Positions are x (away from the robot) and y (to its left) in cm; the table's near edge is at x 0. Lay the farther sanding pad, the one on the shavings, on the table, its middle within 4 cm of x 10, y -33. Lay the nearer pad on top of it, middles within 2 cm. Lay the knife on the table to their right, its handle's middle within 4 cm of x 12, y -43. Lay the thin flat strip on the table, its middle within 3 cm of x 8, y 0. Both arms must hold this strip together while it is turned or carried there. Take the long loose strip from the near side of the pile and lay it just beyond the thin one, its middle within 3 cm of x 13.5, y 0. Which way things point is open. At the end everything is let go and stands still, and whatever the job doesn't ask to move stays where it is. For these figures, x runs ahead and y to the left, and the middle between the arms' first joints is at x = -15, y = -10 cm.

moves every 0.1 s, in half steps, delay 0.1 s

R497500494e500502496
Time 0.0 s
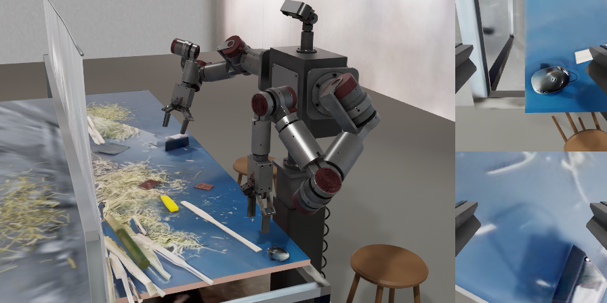C520 R442681797472595487417483553082e462639855 L523681582499600502466498594082e561635553

R487498477494502499500e494508485
R474496453487506495500e490518469
R466498433485508494500e484524451
R456498414481508492500e482528436
R450502401481510490500e481530422
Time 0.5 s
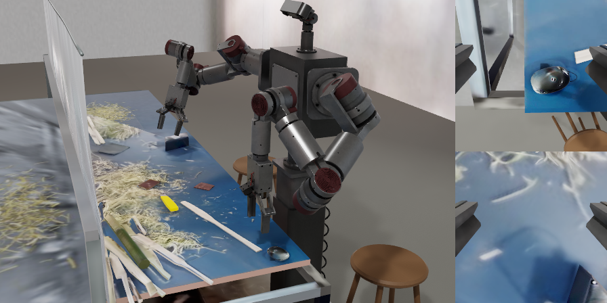C520 R435681787474594480420490559082e460642847 L523681582499600502466498594082e561635553

R452508395484512488500e479528408
R453514389486510487500e482524395
R458522384490508487500e487520389
R469532387498506486500e490512382
R481538389504502485500e496504376
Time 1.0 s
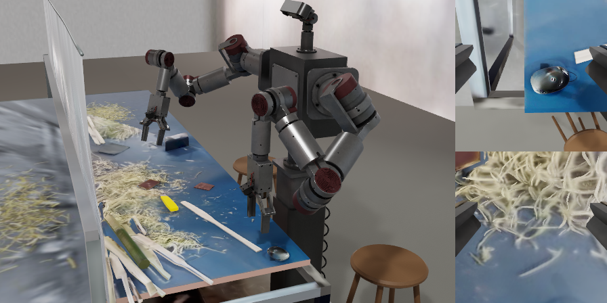C520 R423684763480594472426505567082e456648826 L523681582499600502466498594082e561635553

R496544394511498487500e504498377
R509546402515496490500e512492378
R517544418521494494500e517486385
R524542431526490497500e522480393
R528534442524486501500e525478404
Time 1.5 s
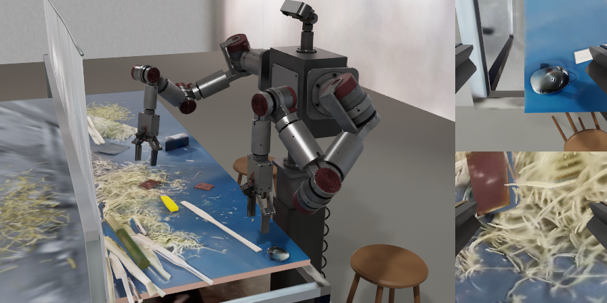C520 R420697740490598483427504568082e458647796 L523681582499600502466498594082e561635553

R527526457524486501500e529478416
R524518467524486501500e528476426
R520512478521488504500e524480443
R516506484515490504500e520486461
R511502491508494503500e511492477
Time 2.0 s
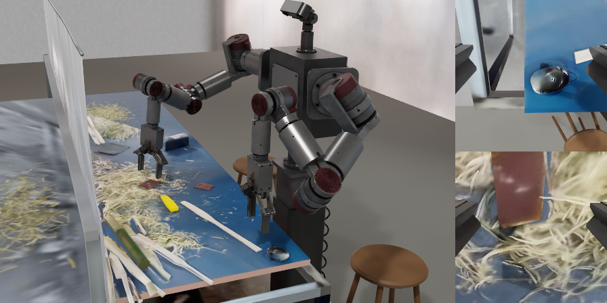C520 R426704730488599505420488559082e464642775 L523681582499600502466498594082e561635553

R507500493e505496489
R504498498
hold
hold
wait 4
R502502500500500500471
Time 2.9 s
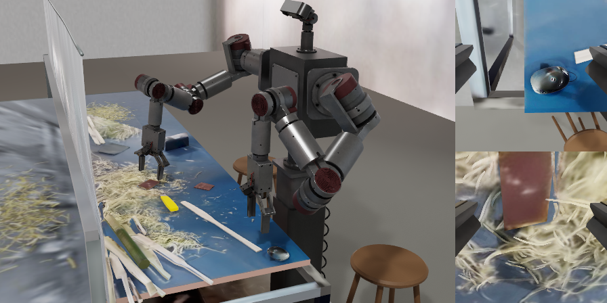C520 R426704729487599507419485557082e466641773 L523681582499600502466498594082e561635553

R502504500502500500471
R502506500502500500481
R502504498
R502504500
R502506500e515508492
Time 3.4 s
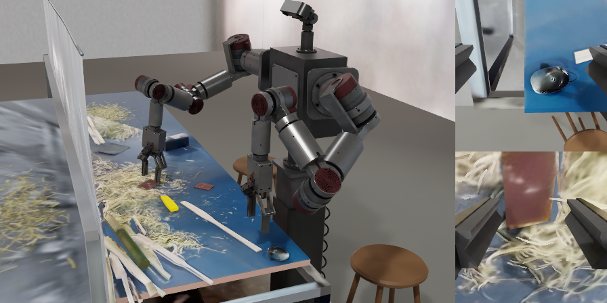C520 R427705729487599508419485557054e466641772 L523681582499600502466498594082e561635553

R502506500e517508490
R504506500
R502506500
R502506500
R502506500
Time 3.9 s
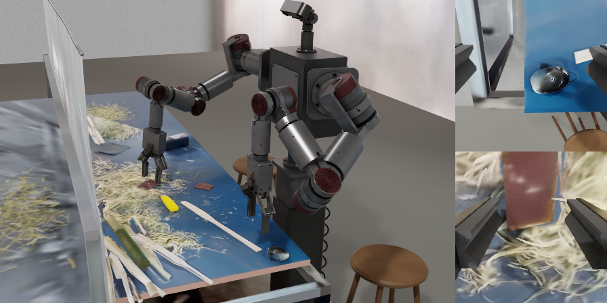C520 R427706729487599509419485557054e468642771 L523681582499600502466498594082e561635553

R502504500
R502504500
R500506500e515504490
R500506500e517504490
R506508497
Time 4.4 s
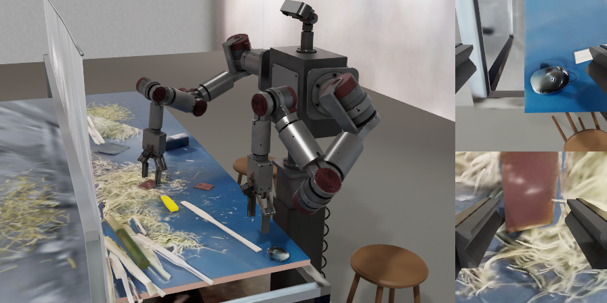C520 R427707729487599509419485557054e470643771 L523681582499600502466498594082e561635553

R502506500
R500506500
R500506500
R500506500
R500506500
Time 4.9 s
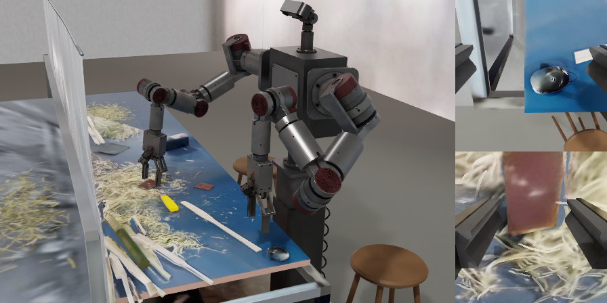C520 R427709728487599508419485557054e471644770 L523681582499600502466498594082e561635553

R500504502
R500504502
R500506500e513502492
R500506500e515502490
R504506500
